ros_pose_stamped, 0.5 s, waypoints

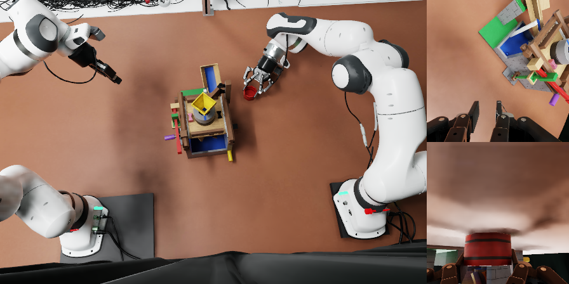R 486 -163 28, -66 57 -49, -65 -76 1, 57. L 433 351 274, -19 -50 -84, -58 -63 51, 27. Camera -165 28 1171, 35 -1 -94, -6 -100 -1
right_pose: {position: {x: 0.4860, y: -0.1626, z: 0.0281}, orientation: {x: -0.809, y: 0.304, z: 0.473, w: 0.172}}
right_gripper: {position: 0.0567}
left_pose: {position: {x: 0.4333, y: 0.3511, z: 0.2737}, orientation: {x: 0.904, y: -0.324, z: -0.008, w: 0.279}}
left_gripper: {position: 0.0269}

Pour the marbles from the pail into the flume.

right_pose: {position: {x: 0.4875, y: -0.1641, z: 0.0281}, orientation: {x: -0.810, y: 0.304, z: 0.472, w: 0.172}}
right_gripper: {position: 0.0719}
left_pose: {position: {x: 0.4331, y: 0.3513, z: 0.2735}, orientation: {x: 0.904, y: -0.324, z: -0.008, w: 0.279}}
left_gripper: {position: 0.0266}
